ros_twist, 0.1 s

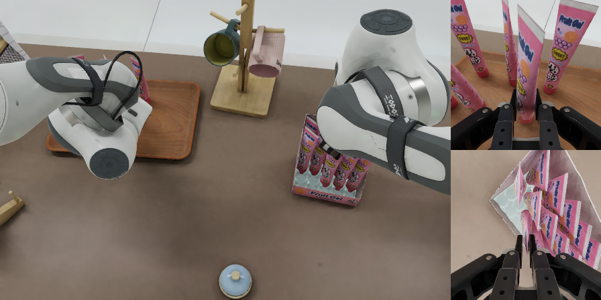R 511 -168 149, 4 -1 -100, 76 -65 4, 11. L 659 349 64, 83 25 -50, 29 -96 0, 24. Camera 2 2 851, 57 7 -82, 12 -99 -1

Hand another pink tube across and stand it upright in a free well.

right_twist: {linear: {x: -0.001, y: 0.002, z: 0.020}, angular: {x: 0.00, y: 0.00, z: 0.00}}
right_gripper: {position: 0.019}
left_twist: {linear: {x: -0.059, y: -0.079, z: 0.107}, angular: {x: 0.02, y: 0.01, z: -0.19}}
left_gripper: {position: 0.000}
